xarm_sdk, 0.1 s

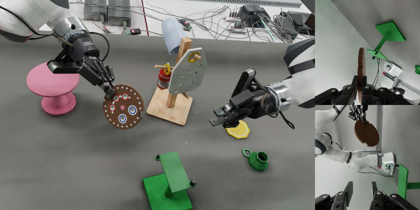R 267 -89 271, -30 95 -4, -1 -4 -100, 34. L 362 185 270, -78 -53 -32, 61 -53 -59, 8. Camera -116 197 787, 63 -19 -75, -13 -98 14
right.set_servo_cartesian([267.5, -89.1, 270.9, -92.0, 1.1, 17.6])
right.set_gripper_position(338)
left.set_servo_cartesian([361.8, 185.2, 270.3, -118.6, 47.7, 102.2])
left.set_gripper_position(83)

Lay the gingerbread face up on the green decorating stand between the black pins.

right.set_servo_cartesian([266.2, -62.0, 273.4, -90.2, 0.2, 17.2])
right.set_gripper_position(343)
left.set_servo_cartesian([336.3, 138.6, 272.1, -104.1, 30.4, 112.4])
left.set_gripper_position(0)
